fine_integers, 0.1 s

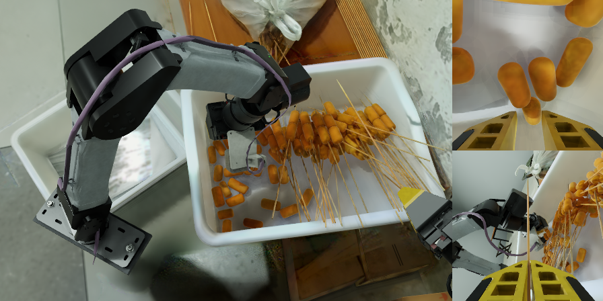R 235 -146 196, 44 88 -18, 27 -32 -91, 2. L 289 188 28, 5 37 -93, -70 68 23, 22. Camera -78 -16 802, 38 21 -90, 47 -88 0
23504,-14565,19577,-17887,678,-6236,180,28857,18830,2814,-10932,27048,4872,2169

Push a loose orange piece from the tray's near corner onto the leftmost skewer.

23504,-14565,19577,-17888,675,-6237,48,28712,19201,1777,-10922,27224,5362,2244
